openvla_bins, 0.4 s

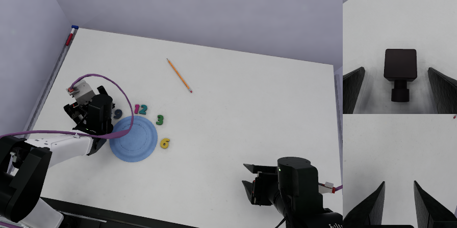R 215 167 606, 2 -12 99, 6 -99 -12, 45. L -306 -38 816, -56 -57 61, 81 -53 25, 90. Camera 779, 0 -36 -93

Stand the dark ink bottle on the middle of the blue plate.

128 128 128 128 128 128 123 128 131 135 127 127 127 250
